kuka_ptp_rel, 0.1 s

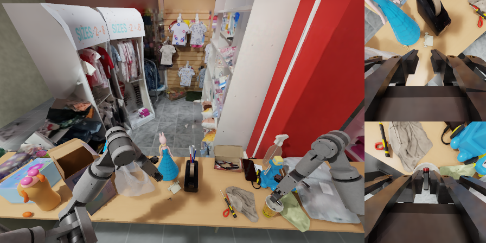R joints 113 -62 -80 -112 42 128 -1, 447 -427 137, 7 3 -100, 49 -87 1, 12. L joints 48 107 -63 -102 -11 119 -14, 522 116 196, 25 -23 -94, -71 -71 -1, 26. Torso joints 59. Base. Camera 101 1 814, 81 0 -58, 0 -100 0

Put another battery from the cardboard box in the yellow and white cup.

R: PTP_REL {A1 -0.06, A2 0.00, A3 0.09, A4 0.00, A5 0.03, A6 -0.11, A7 -0.09}
R: GRIP(5.4)
L: GRIP(28.3)
